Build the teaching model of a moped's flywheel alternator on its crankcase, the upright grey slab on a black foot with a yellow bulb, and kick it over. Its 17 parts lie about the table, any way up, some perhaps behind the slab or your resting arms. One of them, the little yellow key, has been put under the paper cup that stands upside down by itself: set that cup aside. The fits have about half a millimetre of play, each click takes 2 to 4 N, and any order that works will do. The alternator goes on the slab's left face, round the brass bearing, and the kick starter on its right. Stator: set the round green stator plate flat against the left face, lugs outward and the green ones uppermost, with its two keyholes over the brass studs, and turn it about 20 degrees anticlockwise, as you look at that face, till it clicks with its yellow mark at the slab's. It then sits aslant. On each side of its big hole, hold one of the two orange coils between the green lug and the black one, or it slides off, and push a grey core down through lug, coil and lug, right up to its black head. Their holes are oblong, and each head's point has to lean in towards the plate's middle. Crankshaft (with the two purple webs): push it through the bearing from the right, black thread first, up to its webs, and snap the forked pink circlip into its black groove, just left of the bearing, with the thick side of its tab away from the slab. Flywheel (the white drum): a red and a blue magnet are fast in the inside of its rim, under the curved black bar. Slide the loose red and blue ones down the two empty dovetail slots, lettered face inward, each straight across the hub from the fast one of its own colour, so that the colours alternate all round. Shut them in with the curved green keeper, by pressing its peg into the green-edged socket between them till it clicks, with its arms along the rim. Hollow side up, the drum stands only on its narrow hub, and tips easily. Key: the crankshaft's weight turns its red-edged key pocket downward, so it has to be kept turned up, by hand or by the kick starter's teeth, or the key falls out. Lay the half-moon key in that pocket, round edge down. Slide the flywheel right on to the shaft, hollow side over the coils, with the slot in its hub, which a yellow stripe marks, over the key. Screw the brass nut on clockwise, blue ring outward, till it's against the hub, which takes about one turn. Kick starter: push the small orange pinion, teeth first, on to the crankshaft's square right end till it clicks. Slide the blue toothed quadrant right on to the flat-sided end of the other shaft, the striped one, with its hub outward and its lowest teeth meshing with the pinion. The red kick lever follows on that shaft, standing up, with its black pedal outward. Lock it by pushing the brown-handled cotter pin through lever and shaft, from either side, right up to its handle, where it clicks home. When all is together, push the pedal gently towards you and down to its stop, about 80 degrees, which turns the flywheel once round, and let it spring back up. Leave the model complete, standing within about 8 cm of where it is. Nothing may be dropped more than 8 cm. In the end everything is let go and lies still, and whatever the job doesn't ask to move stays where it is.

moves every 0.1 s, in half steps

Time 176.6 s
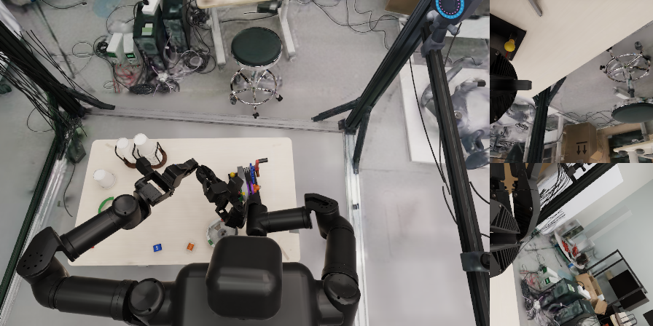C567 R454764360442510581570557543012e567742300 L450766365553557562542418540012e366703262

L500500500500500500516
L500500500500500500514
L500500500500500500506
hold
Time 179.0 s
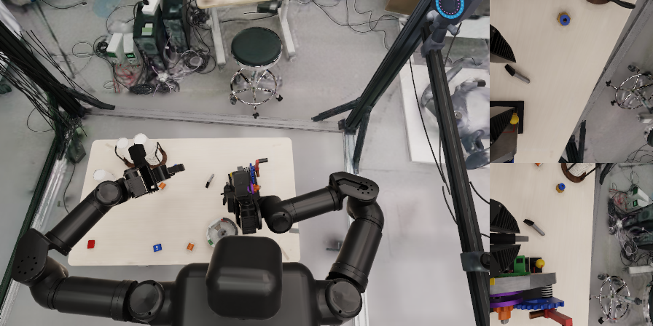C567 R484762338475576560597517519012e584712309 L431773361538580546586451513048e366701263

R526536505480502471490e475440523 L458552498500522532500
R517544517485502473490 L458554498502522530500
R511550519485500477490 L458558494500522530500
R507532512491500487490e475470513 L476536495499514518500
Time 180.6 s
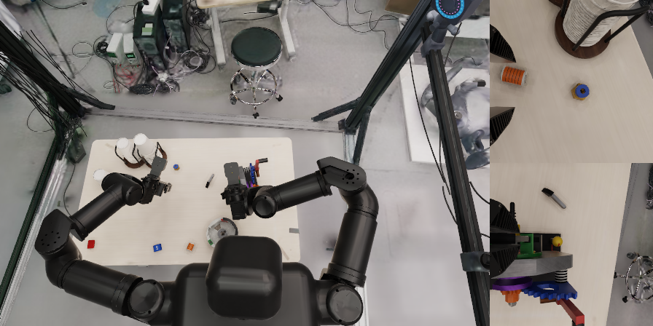C567 R488775343491586550599501516012e574695315 L406808358497592540592518465048e371706276

L488524497499514518500
L492522498499512516500
L492516498499510514500
Re494486502 L496514498499510514500
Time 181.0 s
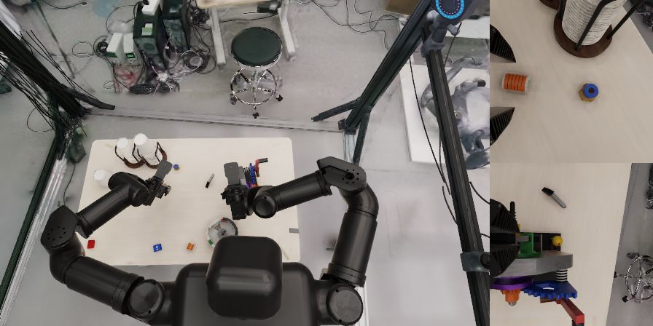C567 R488775343491586549599501516012e573694315 L404811358490591540586528457048e373708279

Re492482502 L496514500501512516500
L496516498501512516500
L498516496499512516500
L500510498500508508500
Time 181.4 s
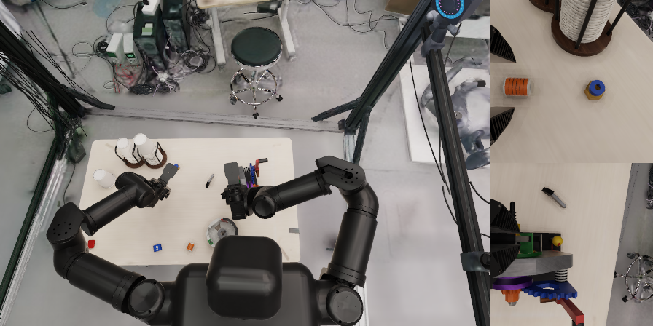C567 R488775343491586550599501516012e573692315 L403814358483589542579537451048e374709281

hold
hold
hold
hold
L500504500
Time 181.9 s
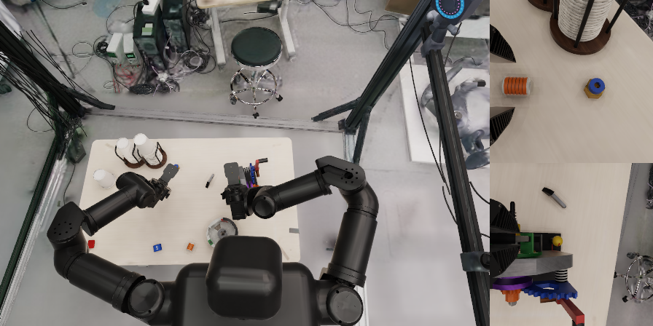C567 R488775343491586550599501516012e573692315 L403814358484589542578538451048e375709282

L500510504
L498514506
L500516506
L498514506
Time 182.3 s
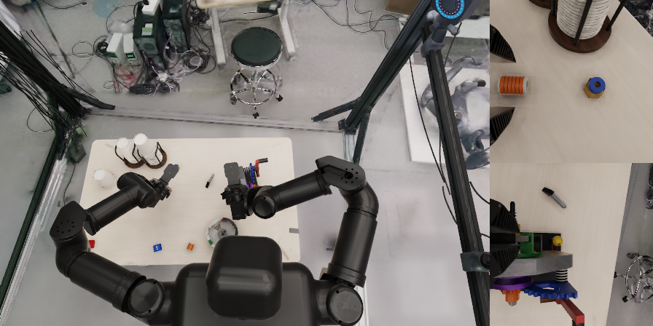C567 R488775343491586550599501516012e573692315 L403817359484589542578538451048e375710283

L498514506
L498512506
L500514504
L500514506
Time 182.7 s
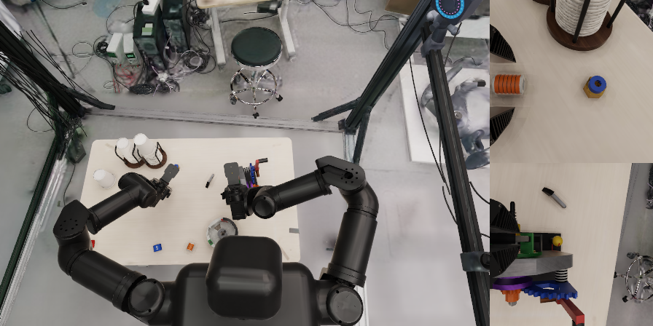C567 R488775343491586550599501516012e573692315 L403819360484589542578538451048e376711284

L498514506
L498514506
L498510504
L498508504
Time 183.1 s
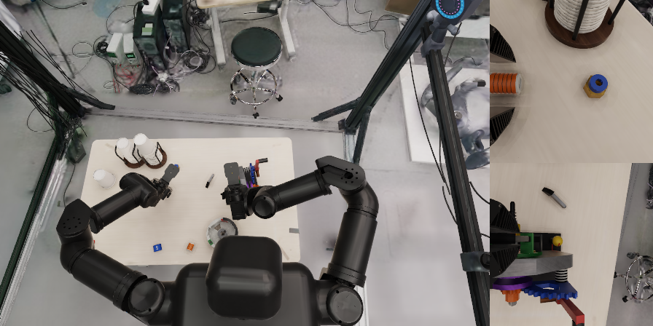C567 R488775343491586550599501516012e573692315 L402822361484589542578538451048e377712285

L498510506
L498512506
L498510504
L500504502498500500460
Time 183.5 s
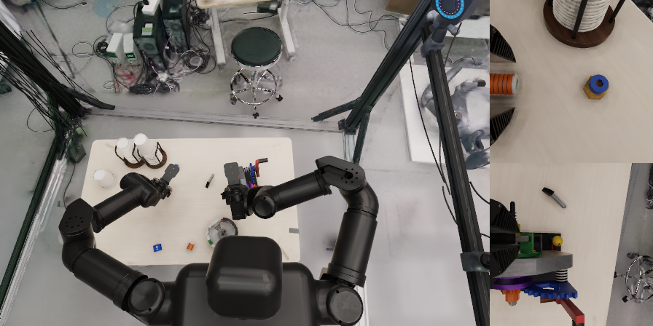C567 R488775343491586550599501516012e573692315 L402823362484589542578537450044e378713286

L500502502498500500460
L498500502500500502461
L498500500500498502477
L500500500500500500477
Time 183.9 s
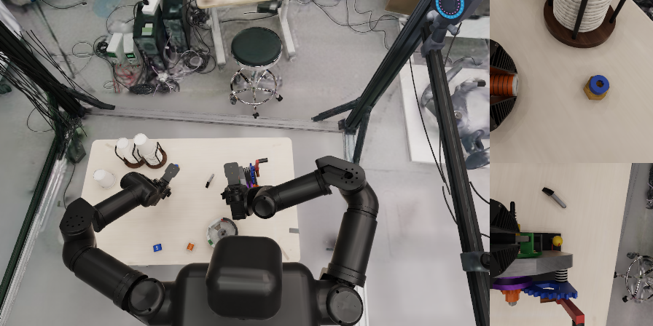C567 R488775343491586550599501516012e573692315 L402823362483589541578538451024e378713286

L502500500500500500477
hold
hold
hold
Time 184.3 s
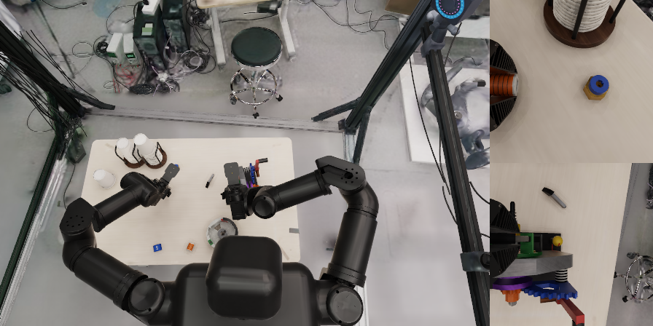C567 R488775343491586550599501516012e573692315 L402823362483589541579538451024e378712285

hold
L502482498502500496490
L502464496505498490490
L502452496513494481490
L506450494520492473490
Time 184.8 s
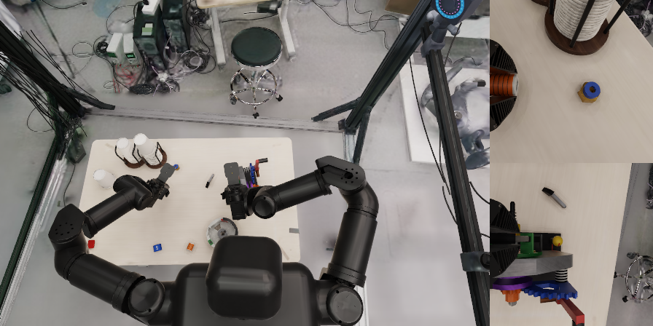C567 R488775343491586550599501516012e573692315 L403817361491588546583532455024e374710279

L501458488518490469490
L501462486516488467490
L499466490516488467490
L499470488514488467490
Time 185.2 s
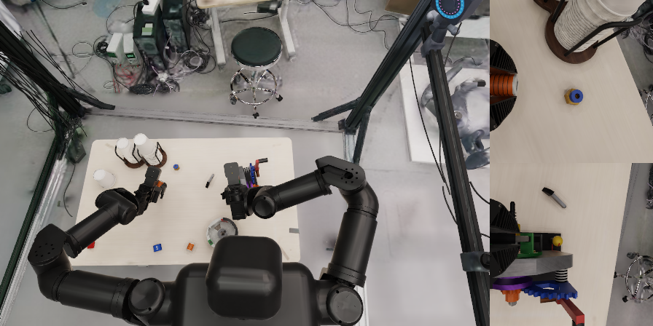C567 R488775343491586550599501516012e573692315 L403809359507582556592516465024e367706265

L495476490510486466490
L495480490508484466490
L492486494504482466490
L488490493500482466490
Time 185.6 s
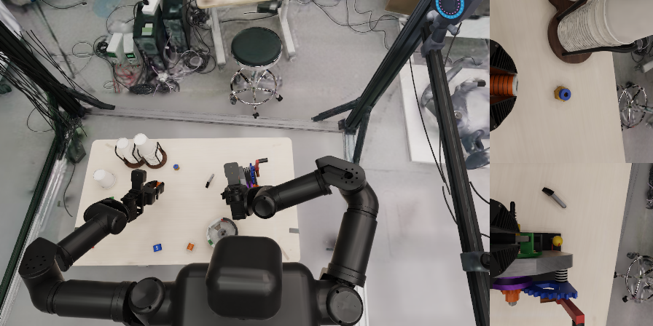C567 R488775343491586550599501516012e573692315 L404805357521576561597493476024e365705258

L486494499498480468490
L486498499494478470490
L490504501490478471490
L488506505487476473490
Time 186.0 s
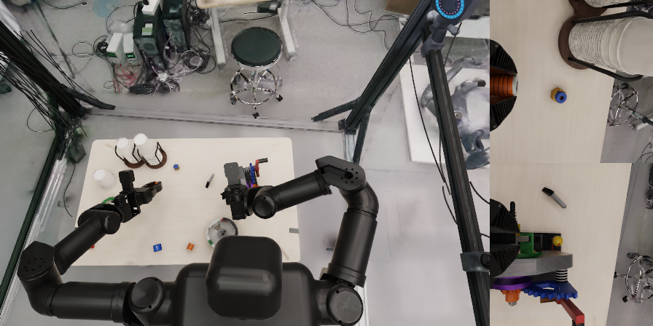C567 R488775343491586550599501516012e573692315 L402805357528574561595470493024e365704257

L490512507483476477490
L494516508479476481490
L493518514479474485490
L495520518477474489490
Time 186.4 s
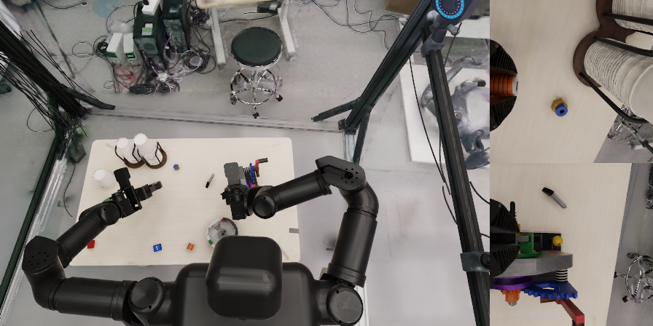C567 R488775343491586550599501516012e573692315 L401809358528580554589458516024e366706261

L497528518474474493490
L499530520474474495490
L499518514486486497490
L497514512492490500490
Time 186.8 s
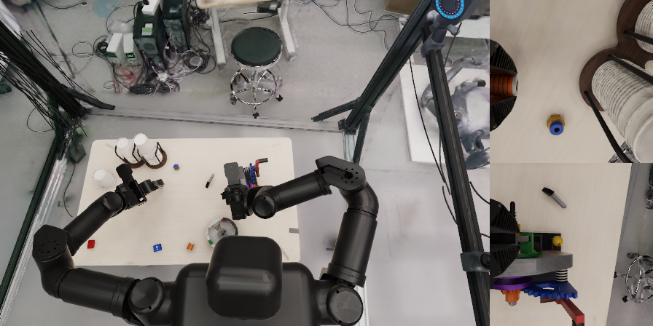C567 R488775343491586550599501516012e573692315 L401814360524586545584458535024e369708269

L497520510490488501490
L501522510488488501490
L500516508492492500490
L496512504
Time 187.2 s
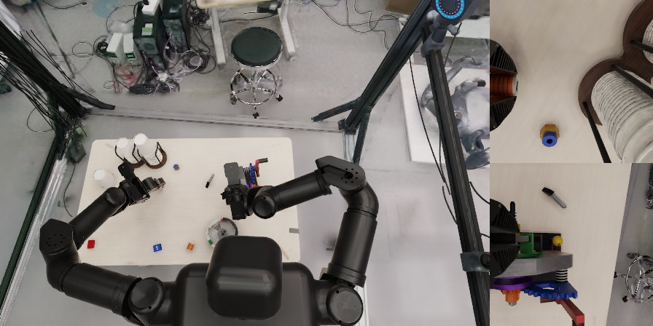C567 R488775343491586550599501516012e573692315 L402818362521589541581461543024e370710273

L496514502498498500490
L498516502
L500516502498498500490
L498514502
